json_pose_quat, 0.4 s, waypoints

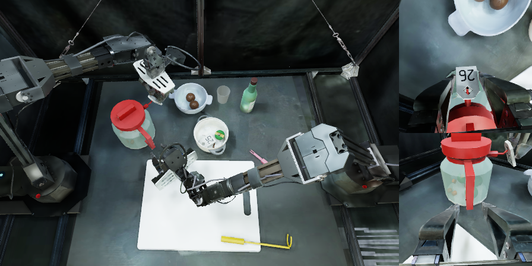R 78 141 75, 74 64 -21, 66 -75 0, 34. L 257 149 113, -2 1 -100, -74 -67 1, 35. Camera -223 11 811, 44 0 -90, -3 -100 -1
{"right": {"position": [0.078, 0.141, 0.075], "rotation": [0.219, -0.728, -0.274, -0.589], "gripper": 0.034}, "left": {"position": [0.257, 0.149, 0.113], "rotation": [0.001, -0.913, 0.407, 0.012], "gripper": 0.035}}

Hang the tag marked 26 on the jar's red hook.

{"left": {"position": [0.248, 0.158, 0.096], "rotation": [0.053, -0.904, 0.405, 0.126], "gripper": 0.000}}
